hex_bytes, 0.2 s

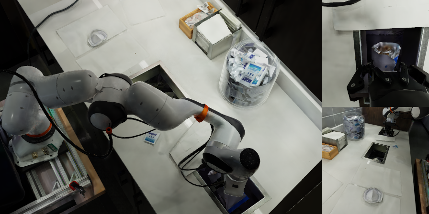R 243 1516 489, -11 99 10, 83 4 55, 75. Camera 1484, 0 88 48, 100 0 0

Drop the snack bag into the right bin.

7FF80280580080080097B
